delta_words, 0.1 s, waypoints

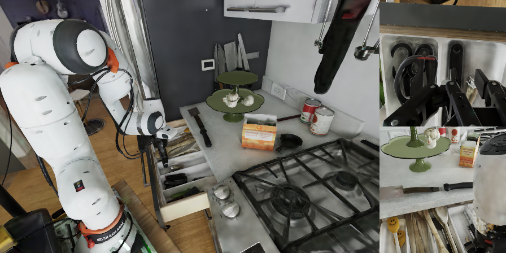R -194 671 673, 0 99 -15, -32 14 94, 29. Camera 592, -6 56 83, 100 10 0

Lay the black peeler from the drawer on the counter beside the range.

R down 2 near 1 tipaway 0 open 1
